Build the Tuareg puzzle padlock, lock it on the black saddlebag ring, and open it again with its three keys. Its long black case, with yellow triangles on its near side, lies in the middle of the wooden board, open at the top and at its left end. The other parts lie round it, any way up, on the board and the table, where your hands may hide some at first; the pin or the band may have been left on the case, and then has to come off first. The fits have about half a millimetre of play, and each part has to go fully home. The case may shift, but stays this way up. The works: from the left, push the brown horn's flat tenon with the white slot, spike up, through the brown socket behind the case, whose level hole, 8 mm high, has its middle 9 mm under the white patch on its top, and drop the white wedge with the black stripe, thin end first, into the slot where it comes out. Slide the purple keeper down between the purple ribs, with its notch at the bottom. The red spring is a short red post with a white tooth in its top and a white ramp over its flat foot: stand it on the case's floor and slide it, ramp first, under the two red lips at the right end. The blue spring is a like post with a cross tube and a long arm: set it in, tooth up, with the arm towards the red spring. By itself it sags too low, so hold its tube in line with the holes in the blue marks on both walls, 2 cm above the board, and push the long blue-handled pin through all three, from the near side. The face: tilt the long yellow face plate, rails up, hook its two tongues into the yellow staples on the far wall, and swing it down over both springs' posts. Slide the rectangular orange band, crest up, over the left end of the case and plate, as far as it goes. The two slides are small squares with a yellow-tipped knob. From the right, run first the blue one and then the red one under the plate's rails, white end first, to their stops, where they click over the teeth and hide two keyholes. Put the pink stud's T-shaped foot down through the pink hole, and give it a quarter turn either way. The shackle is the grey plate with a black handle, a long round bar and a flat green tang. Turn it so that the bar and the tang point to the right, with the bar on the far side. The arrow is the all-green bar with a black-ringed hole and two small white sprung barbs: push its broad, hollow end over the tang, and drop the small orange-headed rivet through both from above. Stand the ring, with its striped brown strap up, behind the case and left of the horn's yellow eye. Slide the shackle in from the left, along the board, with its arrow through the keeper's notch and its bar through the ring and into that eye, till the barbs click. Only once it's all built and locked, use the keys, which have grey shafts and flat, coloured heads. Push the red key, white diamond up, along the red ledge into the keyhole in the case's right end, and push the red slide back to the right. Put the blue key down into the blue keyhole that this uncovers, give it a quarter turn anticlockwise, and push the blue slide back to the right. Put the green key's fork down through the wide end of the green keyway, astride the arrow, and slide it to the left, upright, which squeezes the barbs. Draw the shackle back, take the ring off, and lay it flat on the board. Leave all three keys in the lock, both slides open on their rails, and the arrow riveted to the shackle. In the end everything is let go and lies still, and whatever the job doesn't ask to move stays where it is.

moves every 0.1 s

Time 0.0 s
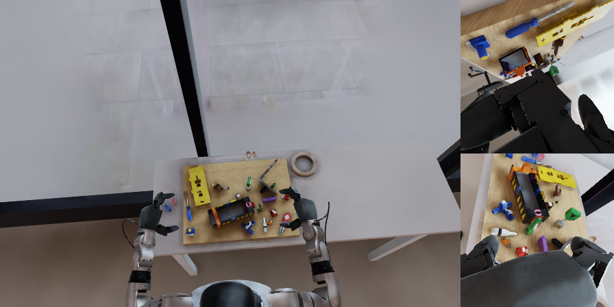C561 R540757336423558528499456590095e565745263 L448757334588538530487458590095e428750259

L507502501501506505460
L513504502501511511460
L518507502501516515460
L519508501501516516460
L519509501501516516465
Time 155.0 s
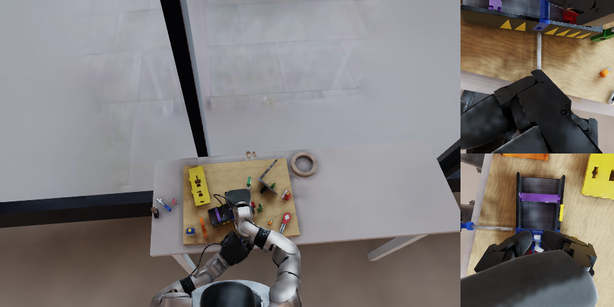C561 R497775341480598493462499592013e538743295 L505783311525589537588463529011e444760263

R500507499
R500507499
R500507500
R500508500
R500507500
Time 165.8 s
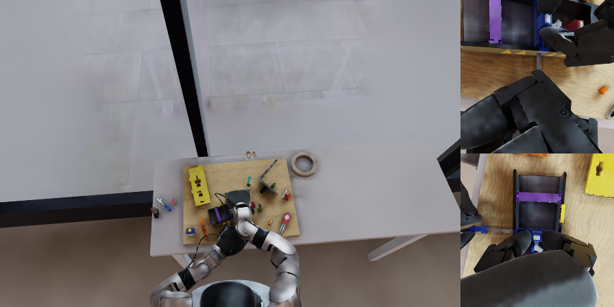C561 R497778342481598491462501593015e537744294 L502783318525589537588463529011e444759267

R503475501500500500505
R514471497502502506540
R524475493505503512540
R532480491507504517535
R531482490508504519524
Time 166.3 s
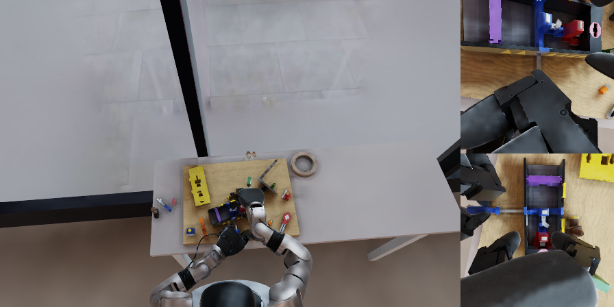C561 R507769340468595498468491594045e548743290 L502783318525589537588463529011e444759267

R519487494506502514516
R520486495507502515511
R527486493508504517508
R523490493505503513506
R522486495507502514505
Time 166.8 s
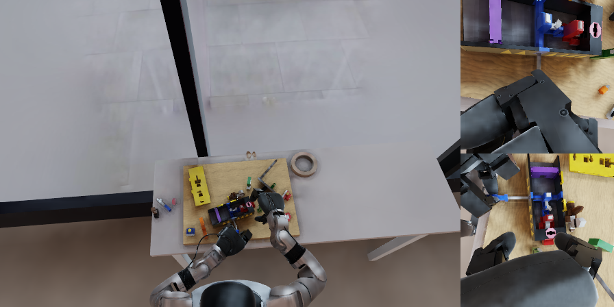C561 R518764338449586509477476594053e557747278 L502783318525589537588463529011e444759267

R529486494508503516505
R524491494506503513505
R521487495506503513505
R522488495506503512505
R525492492505503512505
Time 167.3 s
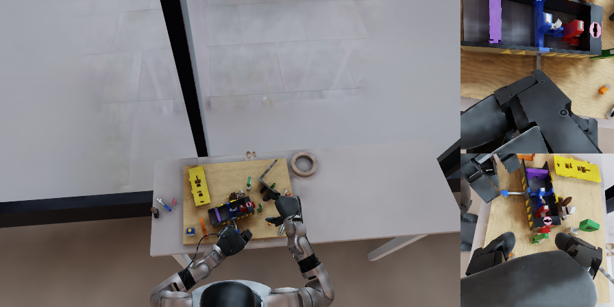C561 R529760336434573520488464593054e562747268 L502783318525589537588463529011e444759267

R517494496504502508500
R514495496503502507500
R514497496502502507500
R514498495501502507500
R512498495501501506500
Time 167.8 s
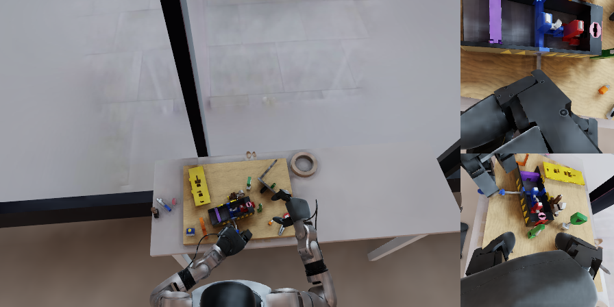C561 R535758335428565526495458591055e563748263 L502783318525589537588463529011e444759267

R511499495501501505500
R510500495501501504500
R510500496500502504500
R509500496500502505500
R507500496500501504500
